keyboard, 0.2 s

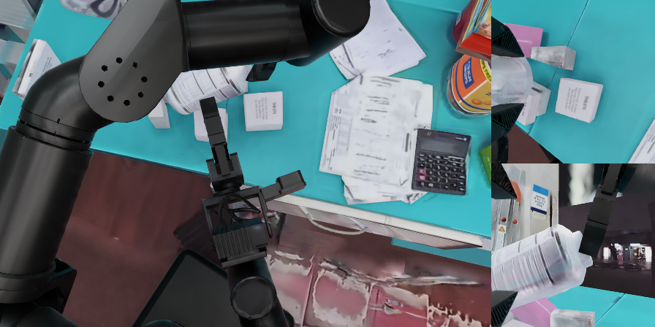R -69 654 281, -26 -1 97, 0 100 1, 103. L 6 660 365, -29 95 -8, 25 0 -97, 58. Camera 845, 0 97 25, 100 0 0

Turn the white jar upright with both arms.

R> a6 f1 s4 l1 L> a6 r2 s4 j1 x16
